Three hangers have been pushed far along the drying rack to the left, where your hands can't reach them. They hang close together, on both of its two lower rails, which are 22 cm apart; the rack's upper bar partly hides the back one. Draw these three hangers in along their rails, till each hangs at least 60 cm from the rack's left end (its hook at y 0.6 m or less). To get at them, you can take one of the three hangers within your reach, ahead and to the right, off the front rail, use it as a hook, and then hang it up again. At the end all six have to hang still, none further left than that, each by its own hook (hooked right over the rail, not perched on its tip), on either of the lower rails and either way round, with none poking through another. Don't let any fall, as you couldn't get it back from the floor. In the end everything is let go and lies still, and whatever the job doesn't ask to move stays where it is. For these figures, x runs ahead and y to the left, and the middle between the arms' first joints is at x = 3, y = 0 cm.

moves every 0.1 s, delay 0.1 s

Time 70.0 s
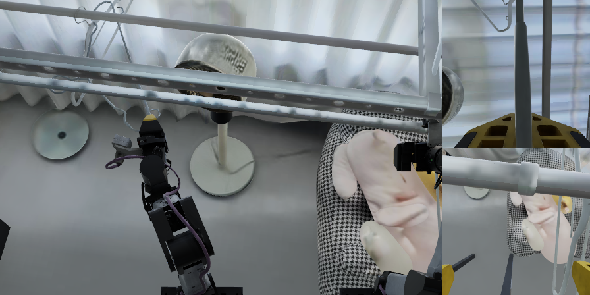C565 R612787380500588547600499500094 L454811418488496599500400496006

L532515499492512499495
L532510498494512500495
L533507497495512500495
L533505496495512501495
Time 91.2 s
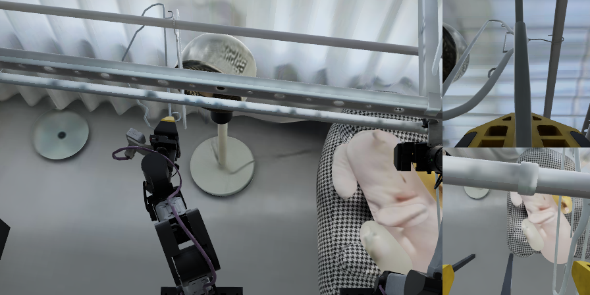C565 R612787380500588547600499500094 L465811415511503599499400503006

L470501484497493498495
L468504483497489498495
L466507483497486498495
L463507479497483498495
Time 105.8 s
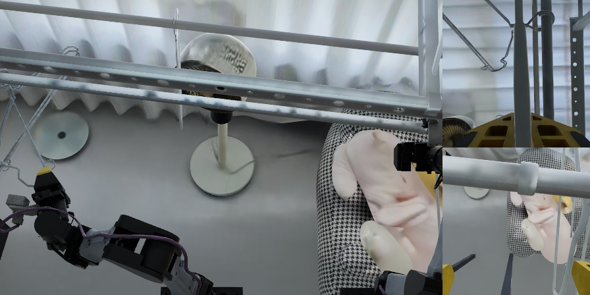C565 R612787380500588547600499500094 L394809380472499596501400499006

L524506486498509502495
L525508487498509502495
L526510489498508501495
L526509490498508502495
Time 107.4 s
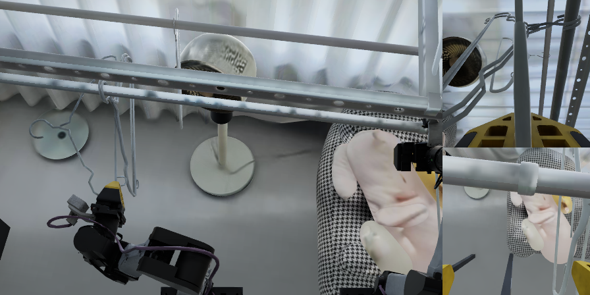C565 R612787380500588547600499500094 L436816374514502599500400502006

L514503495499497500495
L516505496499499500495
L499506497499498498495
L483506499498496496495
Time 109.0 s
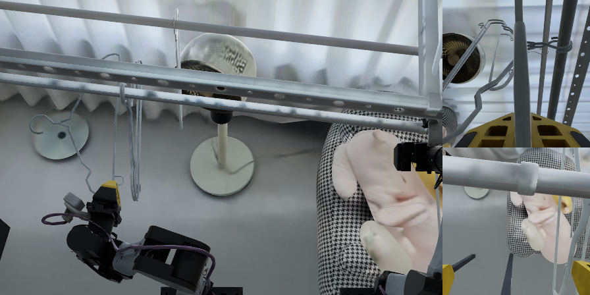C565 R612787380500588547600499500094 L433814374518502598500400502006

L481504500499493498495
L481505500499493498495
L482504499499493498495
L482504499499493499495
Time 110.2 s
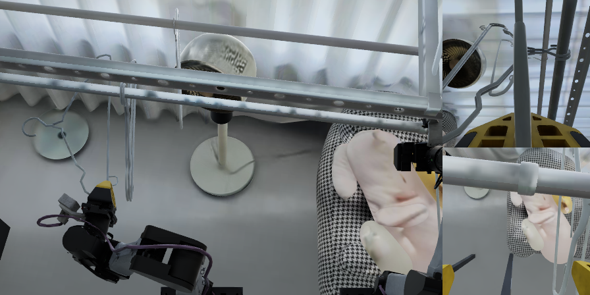C565 R612787380500588547600499500094 L430815374515502599500400502006

L493503501499496499495
L493503501499497499495
L493502501
L494501500
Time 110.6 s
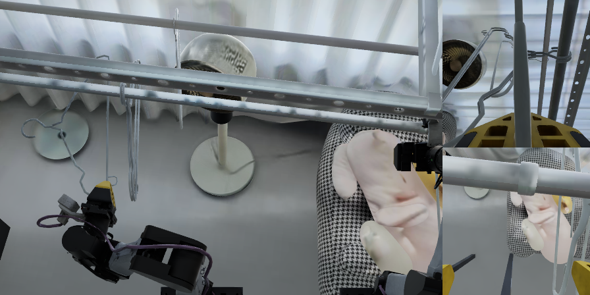C565 R612787380500588547600499500094 L429815374514502599499400502006

L494502500
L494502500
L494501500
L494501500
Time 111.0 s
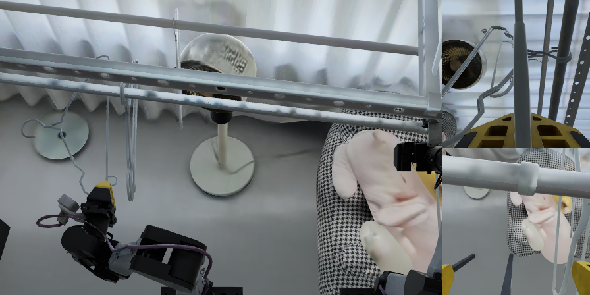C565 R612787380500588547600499500094 L429815374514502599499400503006

L494501500
L494501500
L494501500
L495501500
L496502500
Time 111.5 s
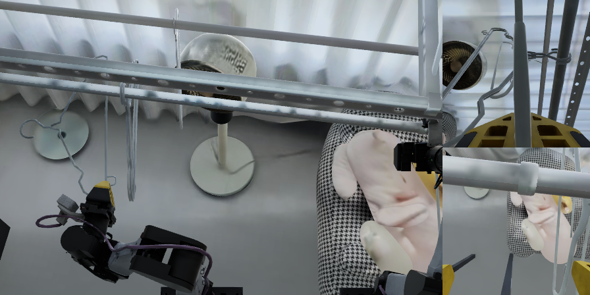C565 R612787380500588547600499500094 L428815374513503599499400503006

L498502500
L499501501
L499501500
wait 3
L489500509500500502495
L479498518499500505495
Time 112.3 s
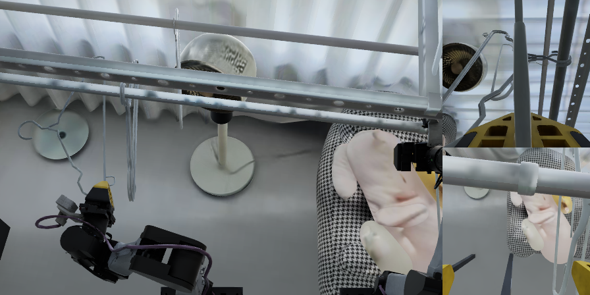C565 R612787380500588547600499500094 L428815374512503599499400503006

L474499530499501510495
L477500536499503514495
L482505536499504514495
L486513536499504516495
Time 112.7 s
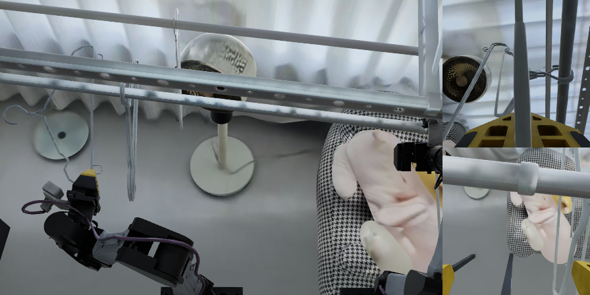C565 R612787380500588547600499500094 L419814382513504599510401503006

L489518537499503518495
L494518532499503516495
L496519532500502519495
L495520532501502523495
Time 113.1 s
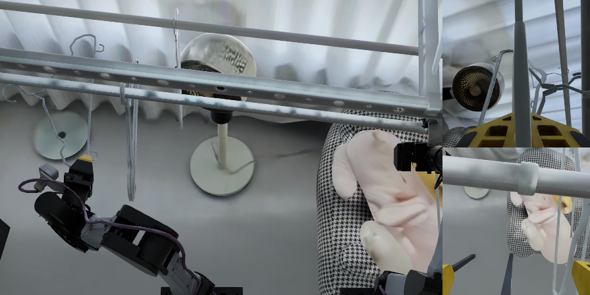C565 R612787380500588547600499500094 L414818393517508598526403504006

L495519532502501526495
L496517529502501527495
L496513522503500528495
L494509519504499529495
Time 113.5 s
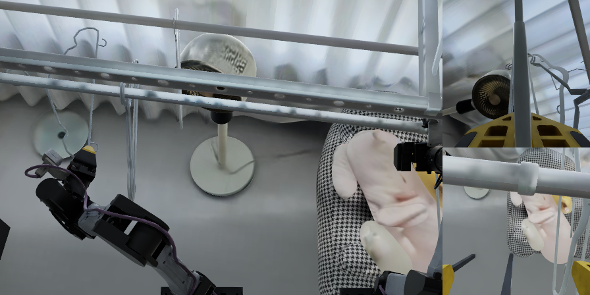C565 R612787380500588547600499500094 L413825402516512598547412503006

L493509515504498530495
L493508512504498530495
L492506509504497531495
L490503507504497532495
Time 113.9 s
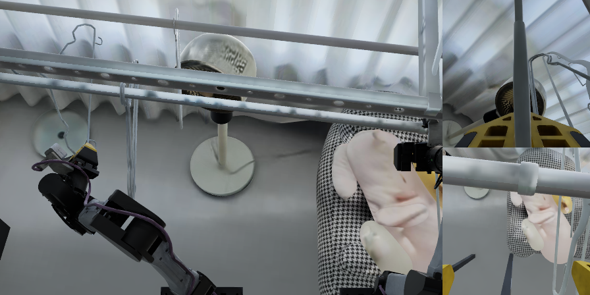C565 R612787380500588547600499500094 L411829406511515598567426503006

L490502505504496532495
L490502504503496531495
L490501502503496531495
L491502500502496530495
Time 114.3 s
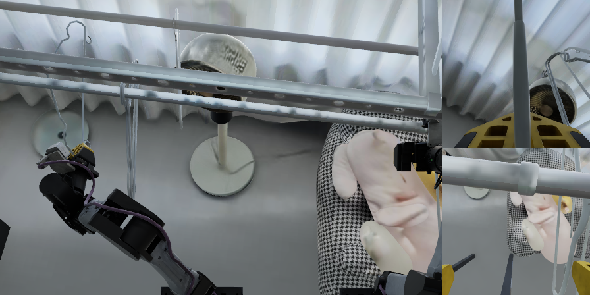C565 R612787380500588547600499500094 L407830406503515599585448506006

L491503498501496530495
L492505497501496527495
L495505497501497521495
L497506497500497519495
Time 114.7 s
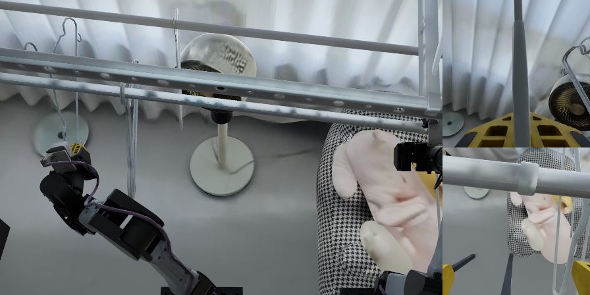C565 R612787380500588547600499500094 L404829406495515599596473509006

L496506496500497520495
L496505495500497518495
L497505495500497517495
L498506494499498516495
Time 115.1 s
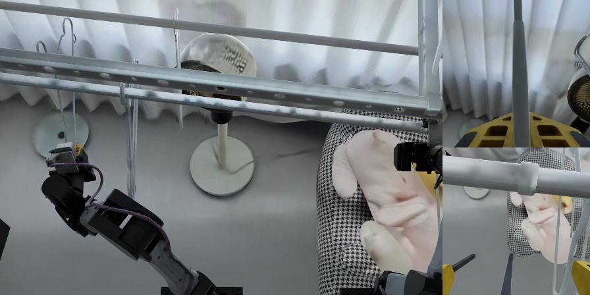C565 R612787380500588547600499500094 L402830406490514598599490512006

L499506495499499512495
L501505496500499507495
L502504497500499504495
L503504498
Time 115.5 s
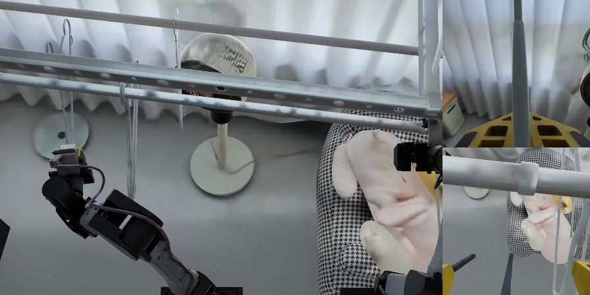C565 R612787380500588547600499500094 L401830405487514598599501513006

L503504498
L504504498
L504504499
L504504499
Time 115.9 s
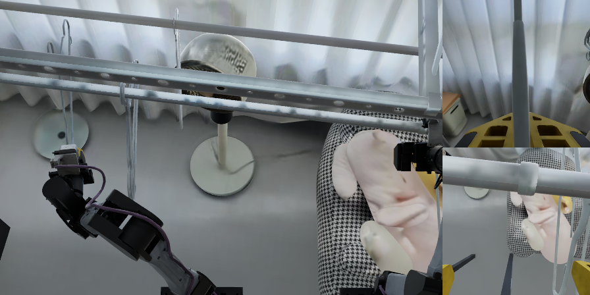C565 R612787380500588547600499500094 L401831404486515598599503513006

L504503499
L504503499
L504503499
L504503499
L504503499
L504503499
L503502499
L502501500
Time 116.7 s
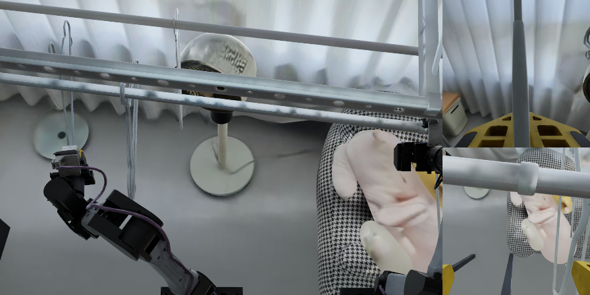C565 R612787380500588547600499500094 L401831404486514598599503514006

hold
hold
hold
hold
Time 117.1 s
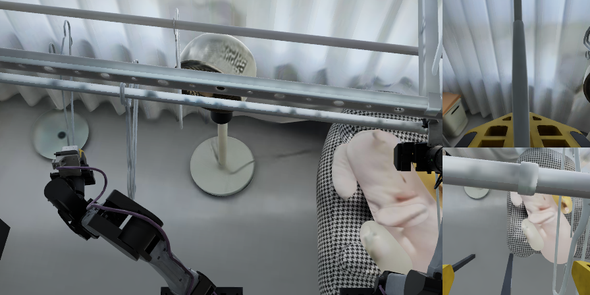C565 R612787380500588547600499500094 L401831404486514598599504514006

hold
hold
hold
hold
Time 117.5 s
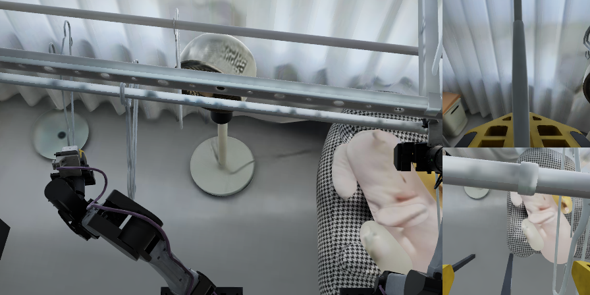C565 R612787380500588547600499500094 L401831404486514598599503514006

hold
L503500496500502500495
L506500491500503501495
L510499486500503501495
L511496482500503503495
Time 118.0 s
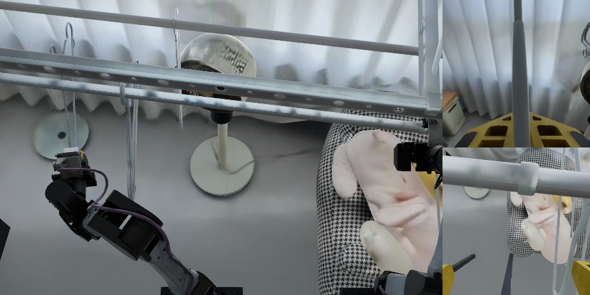C565 R612787380500588547600499500094 L403833403487515598599501513006

L511491481501503504495
L510483482502503507495
L509481483502503508495
L509482484502503508495
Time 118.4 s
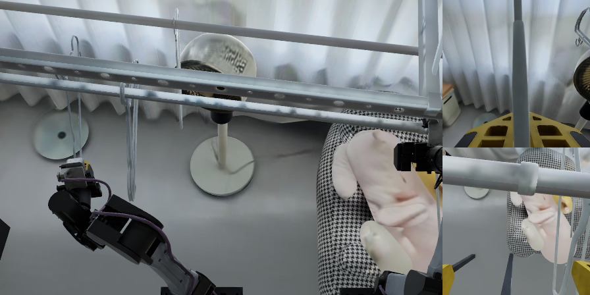C565 R612787380500588547600499500094 L406837397488518598599499513006

L508487486502503506495
L508491487501503506495
L507493488501503505495
L507495488500503505495
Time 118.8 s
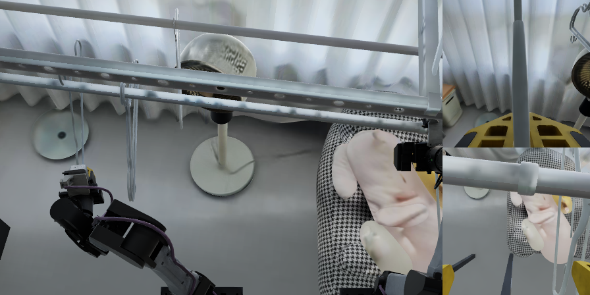C565 R612787380500588547600499500094 L408837392488518598599500512006

L506497489500503504495
L507499489500503504495
L507500490499503504495
L506501490499502504495
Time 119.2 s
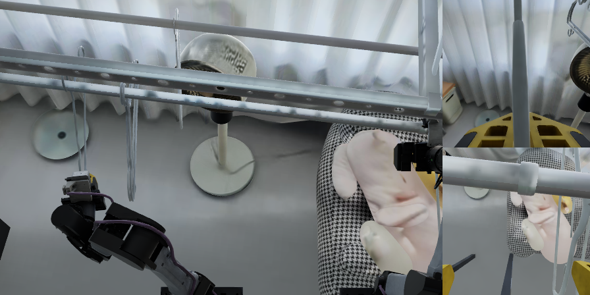C565 R612787380500588547600499500094 L409839389489519598599501511006

L505498493500502504495
L504499495500502502495
L503499497500502502495
L502501497500502502495
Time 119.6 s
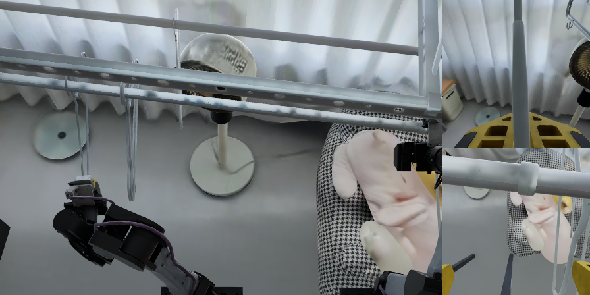C565 R612787380500588547600499500094 L410841387488520597599501512006

L503503497
L503506496499502500495
L503508497
L502506497499502499495
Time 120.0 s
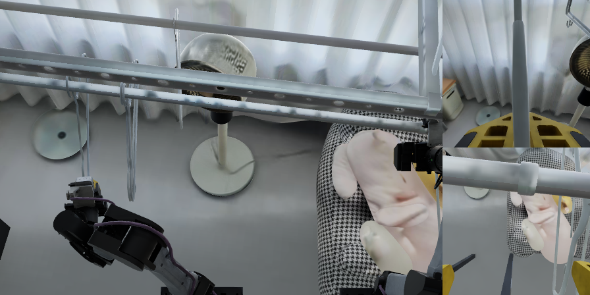C565 R612787380500588547600499500094 L410842386488521597599502512006

L503504498
L502501498
L503501498
L503501499
L503501499
L503501498
L503501498
L503501498
L503501499
L503501499
L502501499
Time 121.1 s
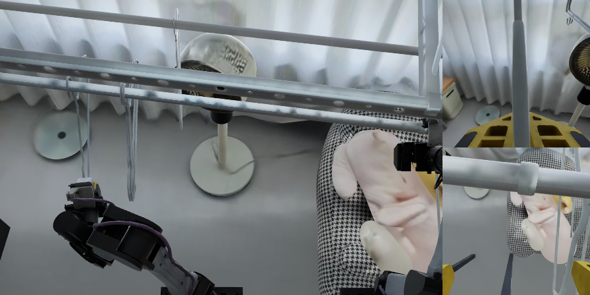C565 R612787380500588547600499500094 L411843386489521597599501511006

L502502499
L502502499
L502502499
L502502499
L502502499
L502502499
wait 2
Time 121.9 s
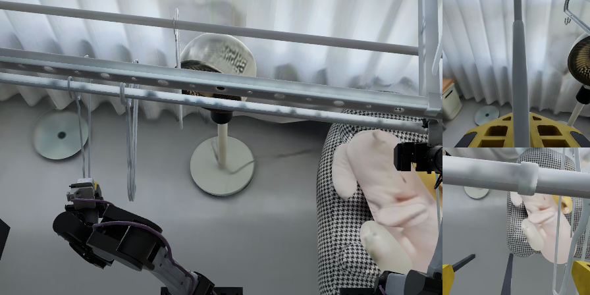C565 R612787380500588547600499500094 L411843386490521597599501510006

hold
hold
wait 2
L500501500499499500525
L500501500499499500525
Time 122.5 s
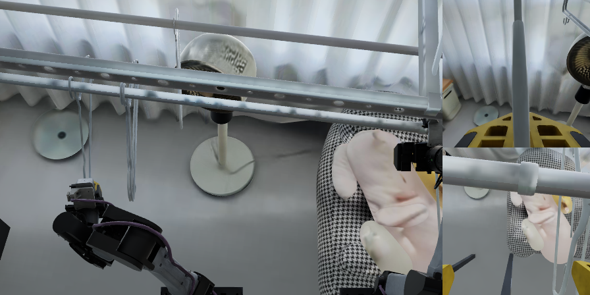C565 R612787380500588547600499500094 L411844386490521597600501510008

L499500500499499500519
hold
L499498500
L498497500
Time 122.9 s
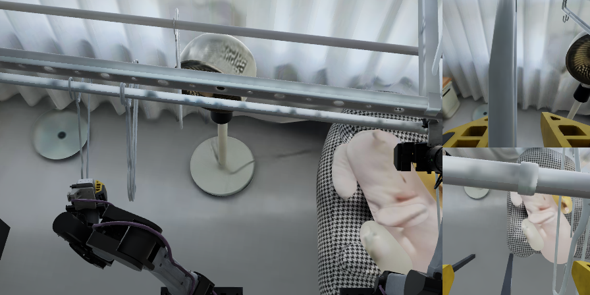C565 R612787380500588547600499500094 L412844386491522597600500509029

L499495492
L499494483
L501492470
L503486463
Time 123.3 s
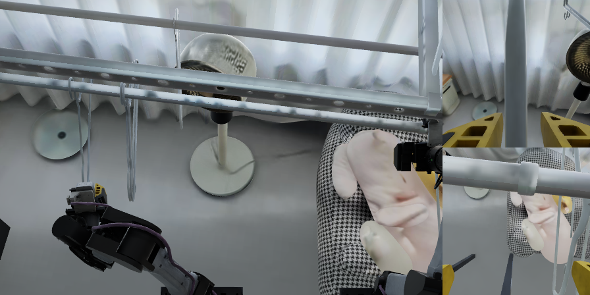C565 R612787380500588547600499500094 L411846382490523597599499511029

L505475457503501504500
L507468454505502506500
L509465460506503506540
L511467468506504506540
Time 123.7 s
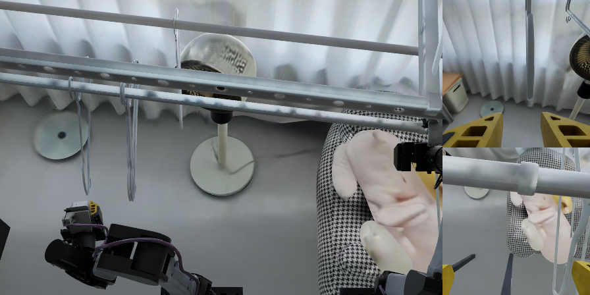C565 R612787380500588547600499500094 L410838365484520597599504515048

L512478484504505503540
L511489494502504501526
L508495499501503500517
L505496500
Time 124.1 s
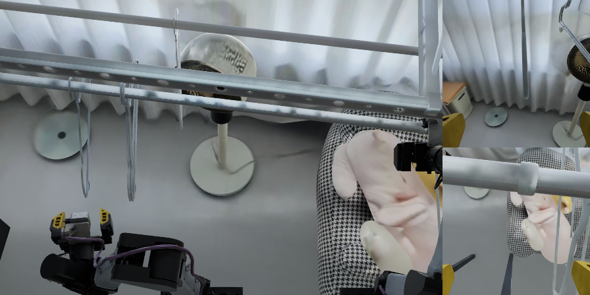C565 R612787380500588547600499500094 L412833361487516598599506513091

L504495500
L503495500
L503494500
L502495500
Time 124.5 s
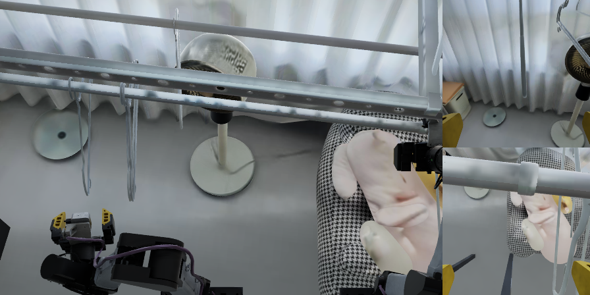C565 R612787380500588547600499500094 L412833361487516598599505512093

L502495500
L502495500
L502494500
L502495500
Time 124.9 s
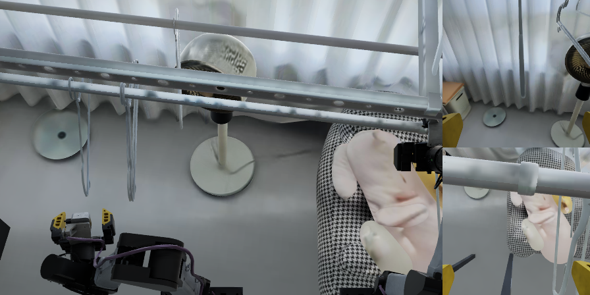C565 R612787380500588547600499500094 L412833361487516598599506512093

L502495500
L502495500
L502495500
L502495500
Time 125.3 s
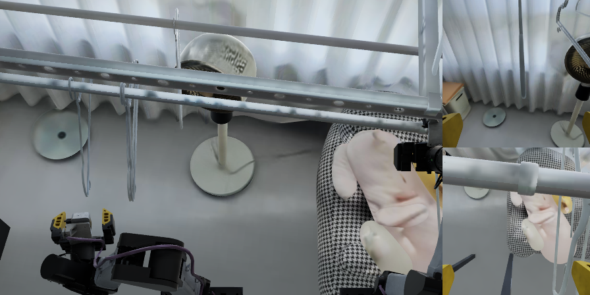C565 R612787380500588547600499500094 L412833361488516598599506512093

L502495500
L502495500
L502496500
hold
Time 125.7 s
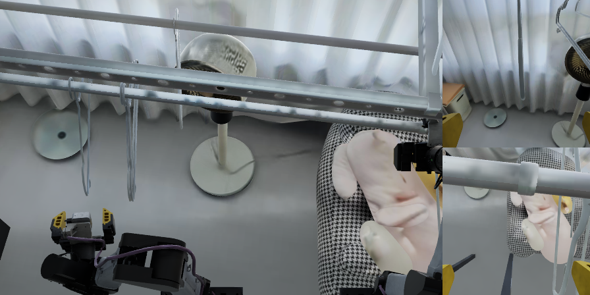C565 R612787380500588547600499500094 L413832361488516598599507512093

hold
hold
hold
hold
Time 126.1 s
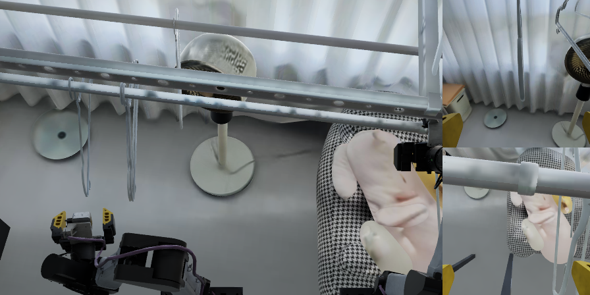C565 R612787380500588547600499500094 L413832361488516598599507511093

hold
hold
hold
hold
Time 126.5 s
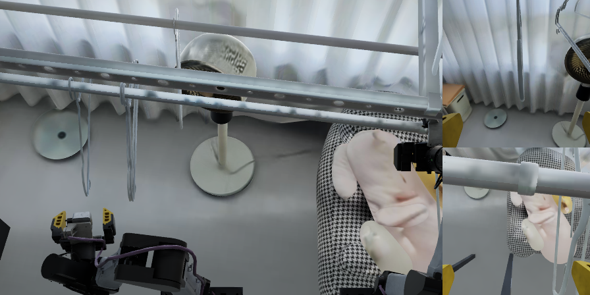C565 R612787380500588547600499500094 L413832361488516598599507511093

hold
hold
hold
hold
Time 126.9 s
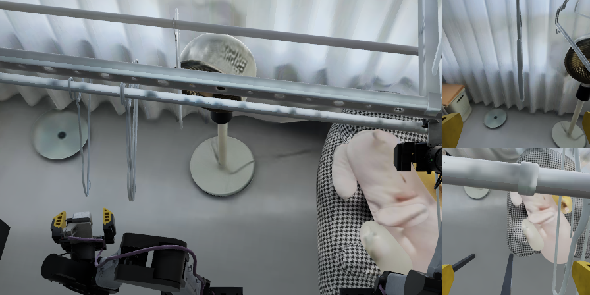C565 R612787380500588547600499500094 L413832361488516598599507511093

done
